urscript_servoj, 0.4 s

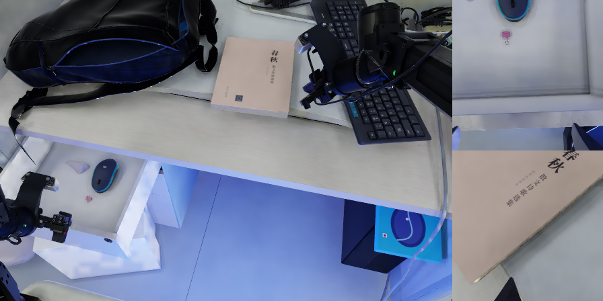R joints 18 122 99 -32 -24 -30, 499 -90 423, 38 54 -75, 81 -59 -1, 0. L joints 41 122 15 39 19 38, 205 416 188, 45 0 -89, -1 -100 0, 87. Camera -25 -39 935, 55 12 -83, 22 -98 0
servoj([0.3155, 2.1212, 1.7198, -0.5560, -0.4125, -0.5246]) # right
rq_move(255) # right
servoj([0.7184, 2.1240, 0.2640, 0.6893, 0.3321, 0.6676]) # left
rq_move(1) # left

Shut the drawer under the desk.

servoj([0.7050, 2.5936, 0.3305, 1.0711, 0.3237, 0.6788]) # left
rq_move(0) # left
